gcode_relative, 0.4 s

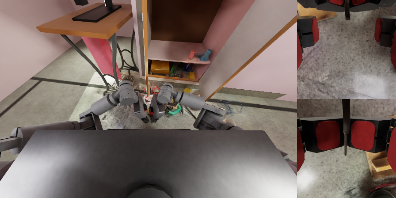R 443 -21 111, -3 20 -98, 99 16 0, 0. L 437 27 175, 4 -21 -98, -99 -12 -1, 106. Base. Camera 139 1 931, 54 0 -84, 0 -100 0

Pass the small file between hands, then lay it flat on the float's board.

T1 G91 G1 X0.0 Y0.0 Z0.0 A0.0 B0.0 C0.0 S0.0
T2 G91 G1 X-0.7 Y-5.2 Z-0.8 A0.2 B0.3 C0.0 S105.7
